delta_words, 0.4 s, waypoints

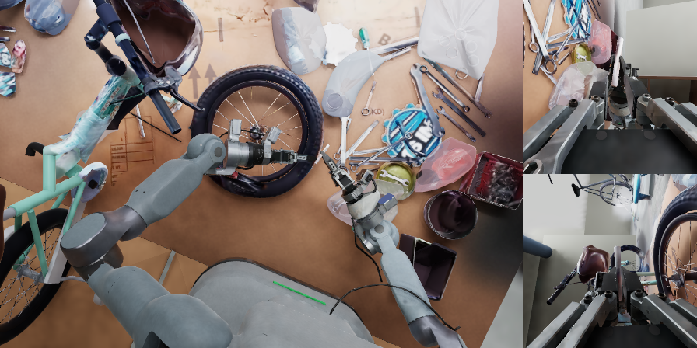R 171 1067 103, -60 -13 79, -5 99 13, 7. L 136 1062 91, 96 28 -4, 28 -96 -9, 19. Camera 1304, 0 100 5, 100 0 0

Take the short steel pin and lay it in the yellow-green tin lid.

R right 59 down 16 near 19 tipaway 4 ccw 12 tipright 16 close 7 L left 120 down 25 away 19 tipaway 16 cw 6 tipleft 13 open 1
